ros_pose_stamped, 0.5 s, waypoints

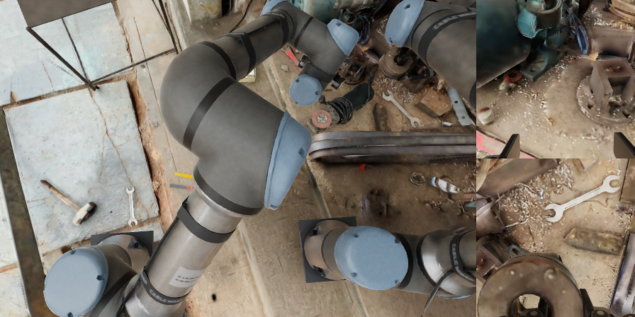R 470 -520 248, -1 0 -100, -98 -17 1, 33. L 565 -354 135, 60 -48 -64, -62 -78 0, 88. Camera 78 -3 909, 24 -5 -97, -7 -100 4
right_pose: {position: {x: 0.4704, y: -0.5196, z: 0.2479}, orientation: {x: 0.766, y: -0.643, z: -0.002, w: 0.002}}
right_gripper: {position: 0.0333}
left_pose: {position: {x: 0.5648, y: -0.3535, z: 0.1349}, orientation: {x: 0.856, y: -0.297, z: 0.399, w: 0.141}}
left_gripper: {position: 0.0876}

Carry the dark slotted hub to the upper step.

right_pose: {position: {x: 0.4700, y: -0.5199, z: 0.2483}, orientation: {x: 0.766, y: -0.643, z: -0.002, w: 0.001}}
right_gripper: {position: 0.0003}
left_pose: {position: {x: 0.5652, y: -0.4057, z: 0.1289}, orientation: {x: 0.818, y: -0.333, z: 0.433, w: 0.179}}
left_gripper: {position: 0.0407}
